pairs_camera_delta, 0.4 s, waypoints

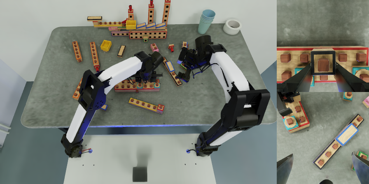R 211 -114 824, -38 15 91, 39 -87 31, 86. L 39 -64 900, 1 23 97, 100 -2 -1, 31. Camera 823, -1 -48 -88

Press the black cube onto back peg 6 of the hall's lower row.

R: position x=+0 y=+0 z=+0 rotation rx=-0.1 ry=+0.0 rz=+0.0 grip=+1 | L: position x=+1 y=+3 z=+4 rotation rx=-0.2 ry=+0.1 rz=-0.1 grip=-31
